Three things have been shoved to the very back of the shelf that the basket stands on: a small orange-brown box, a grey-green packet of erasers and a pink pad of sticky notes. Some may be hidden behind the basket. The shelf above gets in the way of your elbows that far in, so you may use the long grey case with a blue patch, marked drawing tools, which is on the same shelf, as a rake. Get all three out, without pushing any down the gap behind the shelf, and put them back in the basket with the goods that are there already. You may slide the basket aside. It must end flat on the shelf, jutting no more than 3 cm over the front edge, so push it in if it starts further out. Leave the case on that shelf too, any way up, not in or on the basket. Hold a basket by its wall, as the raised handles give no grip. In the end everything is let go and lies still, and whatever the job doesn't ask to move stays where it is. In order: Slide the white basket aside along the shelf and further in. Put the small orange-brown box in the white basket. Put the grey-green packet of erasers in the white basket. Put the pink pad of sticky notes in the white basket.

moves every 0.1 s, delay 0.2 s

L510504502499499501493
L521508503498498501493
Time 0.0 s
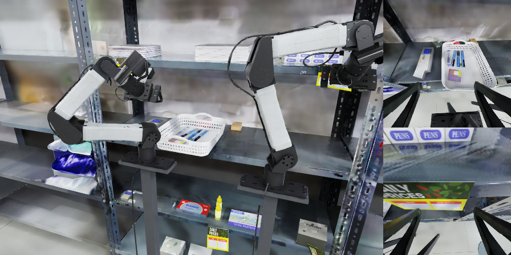C521 R624540451529555578594501465099 L461562491532554578593499462098

L532519508496497504491
L538529511494499509493
L539539517493500511490
L535543521492500509493
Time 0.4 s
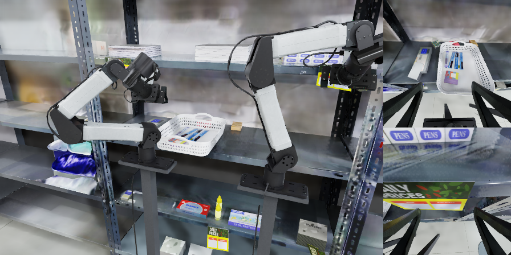C521 R624540451529555578594501465099 L469565494530555578594498465087

L520540521491503510491
L515536517489508510493
L506527517491508506490
L502523516492509504493
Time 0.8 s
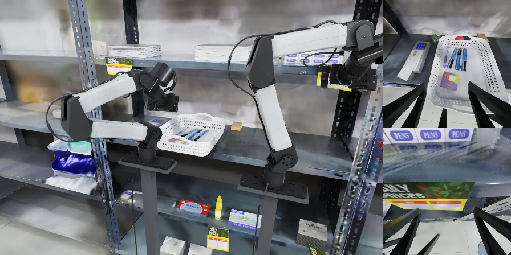C521 R624540451529555578594501465099 L478577502519562576597502474074

L497520516493509501491
L496519516493510499493
L494518515494511497500
L494518514494513495500
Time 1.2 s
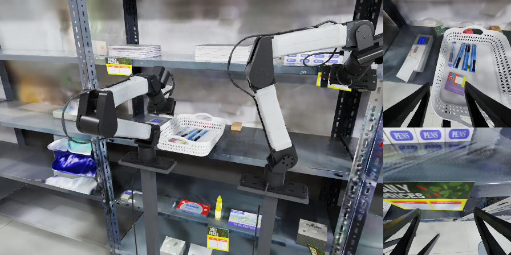C521 R624540451529555578594501465099 L473585511513569571598503479060

L495516511496514492500
L497515509497515490500
L501512505499516488500
L503509503501516487500
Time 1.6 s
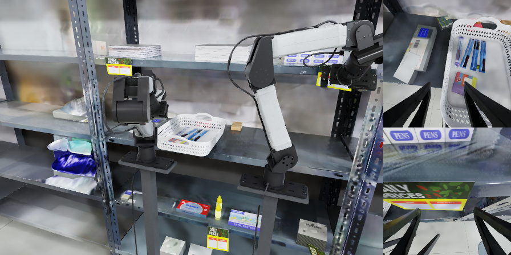C521 R624540451529555578594501465099 L467591515517574565598497478060

L508503500503514490500
L511499499503511493500
L512506501504508496500
L509517504503505497500
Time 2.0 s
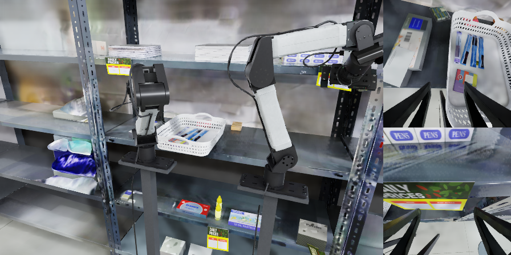C521 R624540451529555578594501465099 L465596515531574560594485469060

L509524504501504498500
L509524502500503497500
L508519502500502497500
L506515501
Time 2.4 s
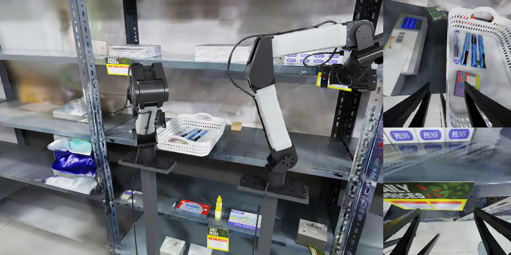C521 R624540451529555578594501465099 L466603517533572561593486466060

L506508500
L505503500
L504499501
L503498501
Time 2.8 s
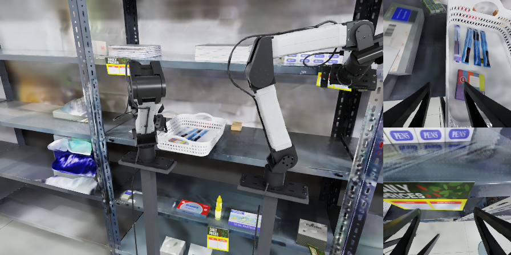C521 R624540451529555578594501465099 L467607517534572560593484466060

L503498501
L503498501
L502498501
L502499501
L502499501
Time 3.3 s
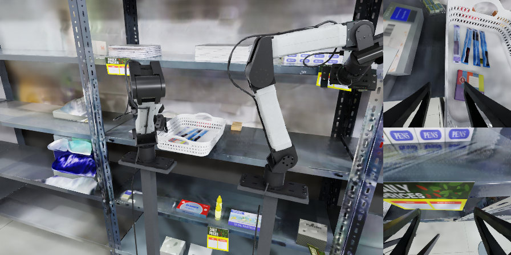C521 R624540451529555578594501465099 L468607517535572560593484466060

hold
hold
hold
hold
